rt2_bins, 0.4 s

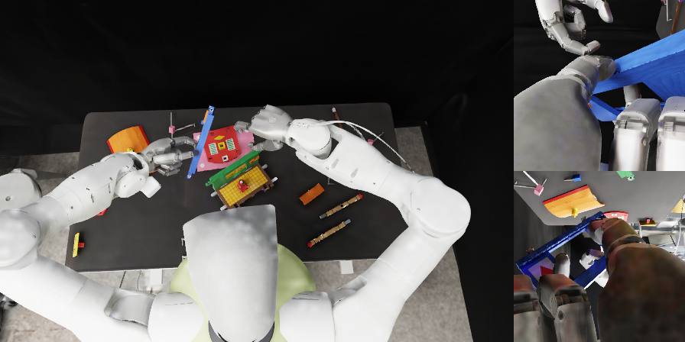R 481 -16 308, 18 46 -87, -70 -56 -44, 34, tips -43 -71 201, -39 -112 199, -20 -74 103, 1 -77 96, 20 -84 87. L 449 125 293, -4 -99 -13, 69 7 -72, 17, tips -42 80 196, -41 106 197, -20 74 102, 0 76 96, 18 82 86. Camera 58 -20 1217, 33 -2 -94, -3 -100 1

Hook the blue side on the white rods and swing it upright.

0 122 146 133 109 111 143 157 128 128 128 128 128 128 128 128 128 128 128 128 128 128 128 128 128 128 128 128 128 255 128 128 128 128 128 128 128 128 128 128 128 128 128 128 128
